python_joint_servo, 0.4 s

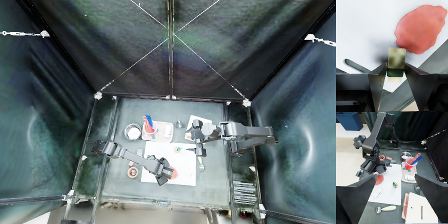R joints 1 72 84 -53 0 -1, -13 -116 343, -3 76 -64, 100 5 0, 86. L joints -18 127 101 -64 0 -51, -141 61 35, -1 0 -100, -85 -52 0, 32. Camera -245 -32 1245, 40 2 -92, 2 -100 -2
right.servo_j([0.016, 1.258, 1.474, -0.918, -0.006, -0.010])
right.gripper.move(0.086)
left.servo_j([-0.314, 2.219, 1.770, -1.122, 0.006, -0.885])
left.gripper.move(0.032)

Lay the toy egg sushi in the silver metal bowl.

left.servo_j([-0.309, 2.171, 1.776, -1.174, -0.005, -0.913])
left.gripper.move(0.000)
